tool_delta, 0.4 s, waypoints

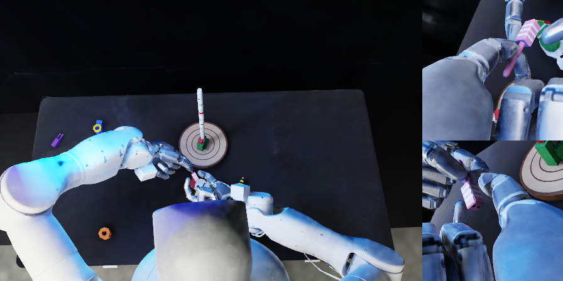R -58 1093 307, -53 -8 84, 85 -3 53, 28, tips -47 -76 201, -45 -113 201, -26 -75 100, -5 -78 94, 13 -85 83. L -63 1083 330, 86 27 -43, -18 95 25, 2, tips -36 90 189, -38 99 190, -25 76 99, -4 79 94, 15 84 84. Camera 1231, -1 93 36, 100 1 0

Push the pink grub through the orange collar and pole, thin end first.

R500501500500499500472t505491496i504510496l500500500 L500500500500500500498t500499500
